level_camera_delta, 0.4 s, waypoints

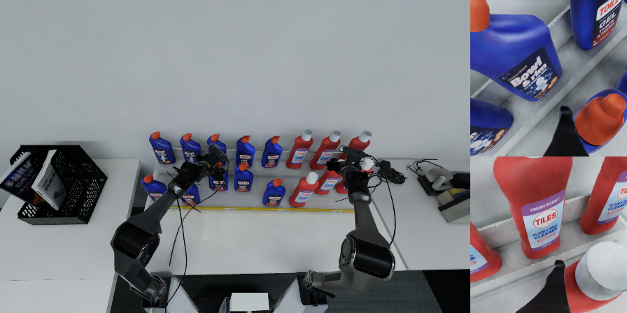R 480 685 499, 31 64 71, 92 -1 -40, 65. L -56 715 507, 30 70 64, 73 27 -63, 57. Camera 947, 3 79 62, 100 -3 0

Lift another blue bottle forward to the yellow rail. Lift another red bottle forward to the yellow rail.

R507503509502501499437 L504504509502501499443
